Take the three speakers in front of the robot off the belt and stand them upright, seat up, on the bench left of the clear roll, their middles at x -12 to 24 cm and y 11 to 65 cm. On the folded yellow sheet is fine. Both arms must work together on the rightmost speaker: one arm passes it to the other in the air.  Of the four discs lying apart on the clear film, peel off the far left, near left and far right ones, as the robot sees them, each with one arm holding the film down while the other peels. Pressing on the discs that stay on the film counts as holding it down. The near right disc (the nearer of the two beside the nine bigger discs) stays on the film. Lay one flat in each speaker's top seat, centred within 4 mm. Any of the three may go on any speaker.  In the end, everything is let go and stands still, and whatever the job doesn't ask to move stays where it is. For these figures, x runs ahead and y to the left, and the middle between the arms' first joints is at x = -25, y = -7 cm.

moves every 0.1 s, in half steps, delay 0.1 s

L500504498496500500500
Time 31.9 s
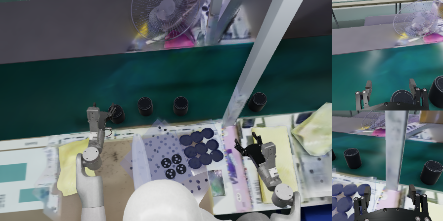C567 R574779343468527591594498534071e578756204 L430779381502526597600502498071e433775239

L502508496494502500500
L504512492488502501500
L507520488482502501500
L511526485476504501500
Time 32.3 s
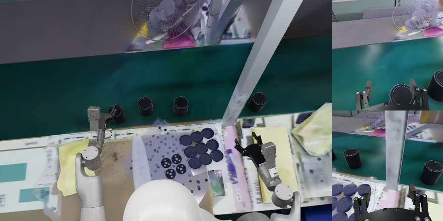C567 R574779343468527591594498534071e578756204 L430782379503533594600502497071e432775240

L511532481470506500500
L511530481470506502500
L511530483472506503500
L509516490484504501500
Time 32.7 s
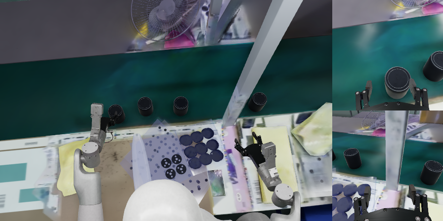C567 R574779343468527591594498534071e578756204 L432790375505553585600501493071e430774243

L506516494486504499500
L506524492482504499500
L504520494484502501500
L504510498490502501500
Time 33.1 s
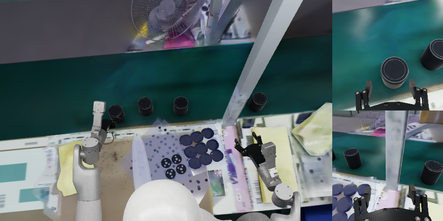C567 R574779343468527591594498534071e578756204 L434795373507563577600500490071e428774246

L504510500492502502500e485494511
L502512500492502500500
L502514500492502502500
L504512500494502500500
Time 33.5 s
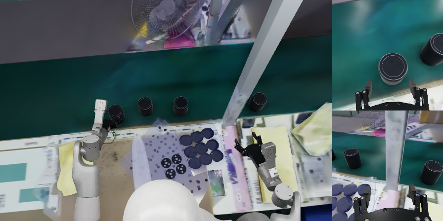C567 R574779343468527591594498534071e578756204 L434797372508568573599500489071e426773249

L504512504496500500500
L502512506496500500500
L502506504
hold
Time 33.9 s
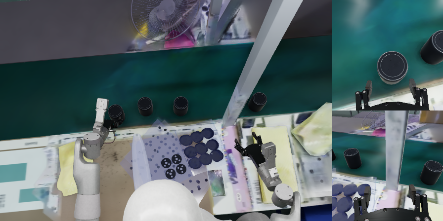C567 R574779343468527591594498534071e578756204 L435799373508570571599500489071e426772251

hold
hold
L504510500
L508518502
L511528513
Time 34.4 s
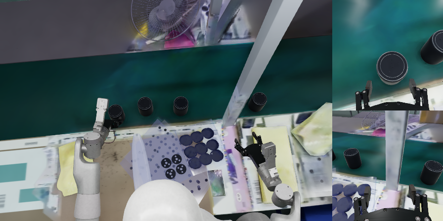C567 R574779343468527591594498534071e578756204 L435800373508570570599500489071e426772251

L513536523
L510526533
L506516536
L502506532
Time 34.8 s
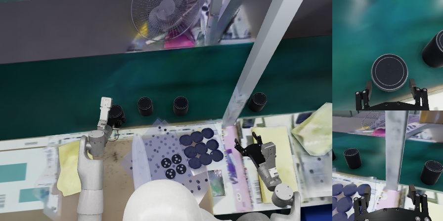C567 R574779343468527591594498534071e578756204 L437807378508571570599499489071e428772254

L503504526
L503500518
L503498510
L502498504500500500487
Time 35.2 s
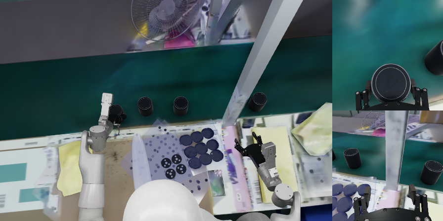C567 R574779343468527591594498534071e578756204 L438807382508571570599500489071e428771259

L502500502500500500487
L502500500500500500490
L502500500500500500490
L502500500500500500490
L500492498
L500484496
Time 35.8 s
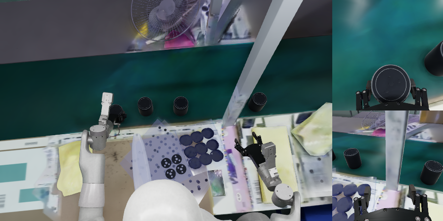C567 R574779343468527591594498534071e578756204 L438807383508571570599500489069e428771259

L500468496
L496454494e484496499
L496458496e482496499
L494468498
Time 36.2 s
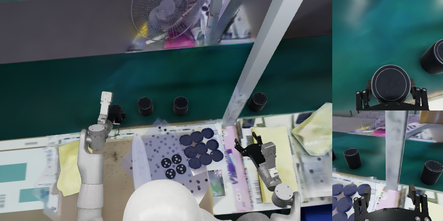C567 R574779343468527591594498534071e578756204 L438802381509572569599499489069e427771259

L500482500
L498490502
L498494502
L498494502
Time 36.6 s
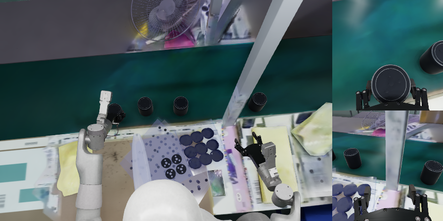C567 R574779343468527591594498534071e578756204 L438800381508571570599500488069e426771259

L498494502
L498492502
L498494502
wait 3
L497500490500504500490
L493500478500508500490
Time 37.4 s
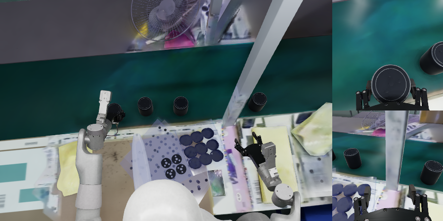C567 R574779343468527591594498534071e578756204 L438799380509571570599499488069e425770258

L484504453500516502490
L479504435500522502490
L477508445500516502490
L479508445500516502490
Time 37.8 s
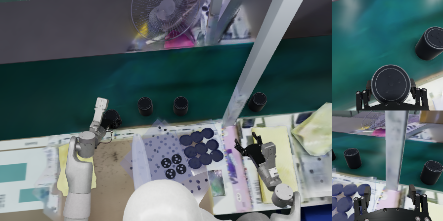C567 R574779343468527591594498534071e578756204 L435798371517570569597500477069e415768250

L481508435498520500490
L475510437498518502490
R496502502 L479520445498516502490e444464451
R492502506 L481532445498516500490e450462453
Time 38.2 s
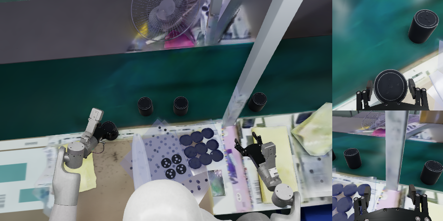C567 R574779343468527591594497534071e578756204 L431799360526570567593500464064e405764240

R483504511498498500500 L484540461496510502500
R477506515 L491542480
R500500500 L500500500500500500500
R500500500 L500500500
